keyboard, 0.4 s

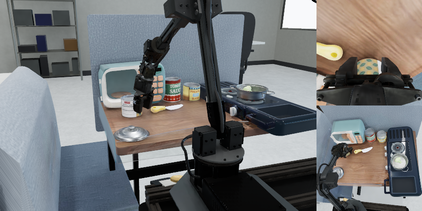R -51 259 802, -21 97 13, -53 0 -85, 41. Camera 290, 0 30 95, 100 0 0

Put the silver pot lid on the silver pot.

> d4 r23 s39 k1 l3
